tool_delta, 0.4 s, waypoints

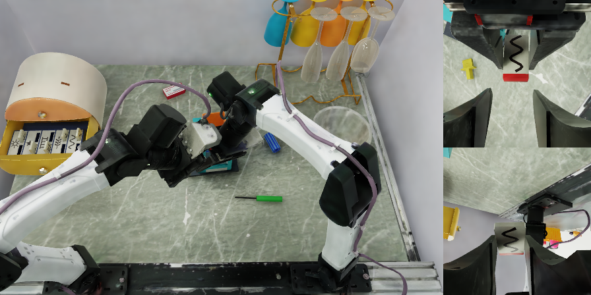R -29 755 416, -43 90 -12, 50 12 -86, 28. L -66 731 395, 50 76 42, 50 15 -85, 44. Camera 960, 3 85 52, 100 -3 0

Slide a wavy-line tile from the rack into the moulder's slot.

R500500500500500500472 L508503519499500501501
